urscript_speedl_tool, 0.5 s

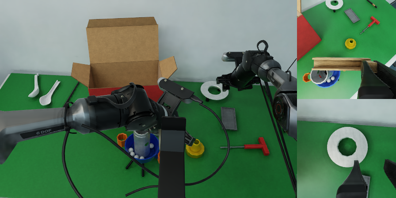R 301 664 730, -2 89 46, 100 0 5, 49. L 70 524 421, 44 79 42, 73 -5 -68, 14. Camera 752, 0 70 71, 100 0 0

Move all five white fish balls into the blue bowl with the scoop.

speedl(in_tool([0.013, -0.005, 0.010, 0.00, 0.02, 0.01]), a=5) # right
rq_move(128) # right
speedl(in_tool([-0.016, -0.117, -0.021, 0.11, 0.09, -0.15]), a=5) # left
rq_move(254) # left
